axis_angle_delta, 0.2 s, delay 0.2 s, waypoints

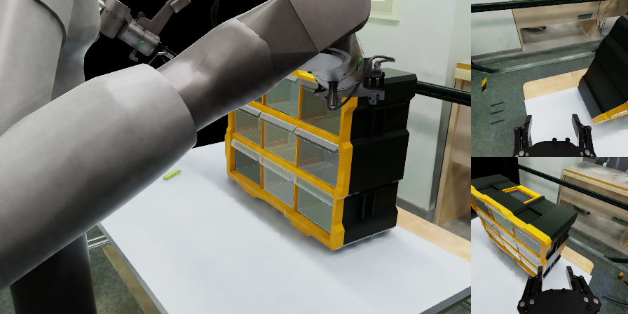R 386 -275 309, 73 47 -49, 58 -81 10, 41. L 469 329 219, 77 -24 -59, -28 -96 3, 70. Camera -113 -732 478, 51 78 -37, 84 -55 0

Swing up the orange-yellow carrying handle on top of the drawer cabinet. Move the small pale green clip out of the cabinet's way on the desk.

right position: 4.6 6.6 3.7; rotation: -0.51 0.31 0.80 18.0; gripper: 4.0
